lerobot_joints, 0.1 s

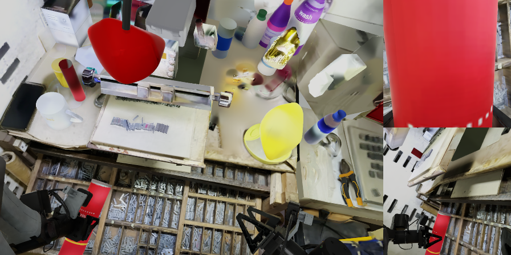R joints -11 90 19 45 -67 28, 306 -132 118, 52 84 -17, 45 -43 -78, 97. L joints 37 123 18 28 28 35, 214 290 -122, 43 -25 -86, -9 -97 24, 64. Camera 143 50 732, 50 2 -87, 26 -96 13
{"right_j1.pos": -10.7, "right_j2.pos": 89.9, "right_j3.pos": 19.0, "right_j4.pos": 45.0, "right_j5.pos": -67.4, "right_j6.pos": 28.1, "right_grip.pos": 98, "left_j1.pos": 36.5, "left_j2.pos": 122.9, "left_j3.pos": 17.9, "left_j4.pos": 28.3, "left_j5.pos": 27.6, "left_j6.pos": 34.5, "left_grip.pos": 65}

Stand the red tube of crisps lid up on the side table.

{"right_j1.pos": -7.5, "right_j2.pos": 94.2, "right_j3.pos": 18.9, "right_j4.pos": 50.4, "right_j5.pos": -63.5, "right_j6.pos": 34.0, "right_grip.pos": 100, "left_j1.pos": 30.4, "left_j2.pos": 118.0, "left_j3.pos": 15.4, "left_j4.pos": 28.4, "left_j5.pos": 32.1, "left_j6.pos": 29.5, "left_grip.pos": 58}
